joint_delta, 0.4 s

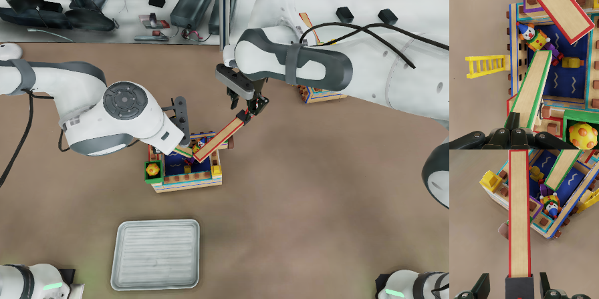R joints 42 33 -5 -85 19 114 -107, 505 -47 194, -19 18 -97, 68 73 0, 57. L joints -60 0 15 -139 31 147 13, 414 189 197, 34 6 -94, -93 -14 -34, 0. Camera 11 -1 904, 45 0 -89, 2 -100 1

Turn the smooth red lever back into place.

R513536503484505554504501 L511476504473513506504499
